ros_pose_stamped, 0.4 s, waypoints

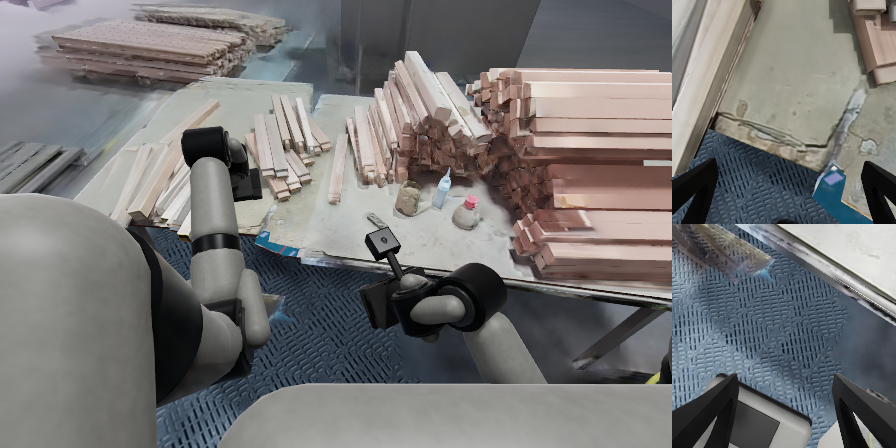R 386 -21 89, 53 26 -80, 44 -90 0, 60. L 623 289 117, 53 13 -84, 23 -97 0, 89. Base. Camera 62 61 602, 70 0 -71, 0 -100 1
right_pose: {position: {x: 0.3863, y: -0.0212, z: 0.0890}, orientation: {x: -0.925, y: -0.215, z: -0.305, w: 0.071}}
right_gripper: {position: 0.0596}
left_pose: {position: {x: 0.6234, y: 0.2890, z: 0.1169}, orientation: {x: -0.952, y: -0.110, z: -0.282, w: 0.035}}
left_gripper: {position: 0.0892}
base: {forward: 0.0000, left: 0.0000, turn_left: 0.000}

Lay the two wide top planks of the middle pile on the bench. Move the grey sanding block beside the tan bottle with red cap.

right_pose: {position: {x: 0.3862, y: -0.0210, z: 0.0890}, orientation: {x: -0.925, y: -0.215, z: -0.305, w: 0.072}}
right_gripper: {position: 0.0599}
left_pose: {position: {x: 0.6234, y: 0.2889, z: 0.1168}, orientation: {x: -0.953, y: -0.109, z: -0.282, w: 0.034}}
base: {forward: 0.0191, left: -0.0040, turn_left: 0.000}
